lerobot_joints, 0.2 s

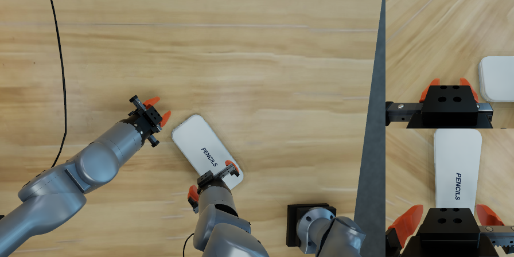R joints 67 112 -73 55 -7 30, 150 -132 70, 9 -11 -99, 60 -79 14, 91. L joints -54 118 -62 -4 2 -1, 309 -20 58, 37 -49 -79, -80 -60 -1, 32. Camera 341 -15 734, -12 -11 -99, 0 -99 11
{"right_j1.pos": 67.3, "right_j2.pos": 111.9, "right_j3.pos": -73.0, "right_j4.pos": 55.3, "right_j5.pos": -7.5, "right_j6.pos": 30.1, "right_grip.pos": 100, "left_j1.pos": -53.9, "left_j2.pos": 117.7, "left_j3.pos": -62.3, "left_j4.pos": -3.6, "left_j5.pos": 2.2, "left_j6.pos": -1.0, "left_grip.pos": 35}

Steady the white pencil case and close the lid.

{"right_j1.pos": 65.9, "right_j2.pos": 111.7, "right_j3.pos": -69.9, "right_j4.pos": 52.4, "right_j5.pos": -7.6, "right_j6.pos": 28.9, "right_grip.pos": 100, "left_j1.pos": -53.9, "left_j2.pos": 117.7, "left_j3.pos": -62.3, "left_j4.pos": -3.6, "left_j5.pos": 2.2, "left_j6.pos": -1.0, "left_grip.pos": 35}
